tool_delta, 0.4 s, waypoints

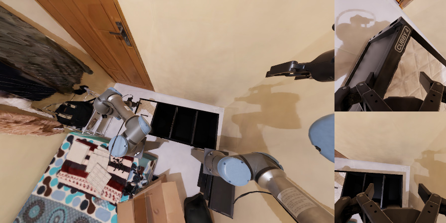R 391 322 238, 8 87 48, 98 1 -18, 88. L -550 1279 568, 41 86 30, 85 -48 22, 88. Camera 1598, -9 94 33, 100 10 0

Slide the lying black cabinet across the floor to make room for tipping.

L501517512499500499499
